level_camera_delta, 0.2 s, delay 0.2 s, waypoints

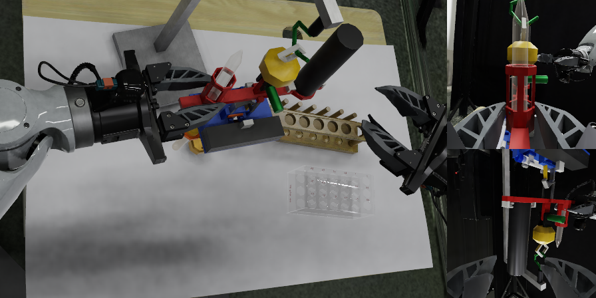R 443 561 241, -83 10 56, -56 -1 -83, 53. L 229 626 251, 96 -5 27, 26 -14 -95, 29. Camera 924, 35 90 26, 93 -37 0

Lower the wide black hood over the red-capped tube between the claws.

R503499497499502496501 L500501500500500500471
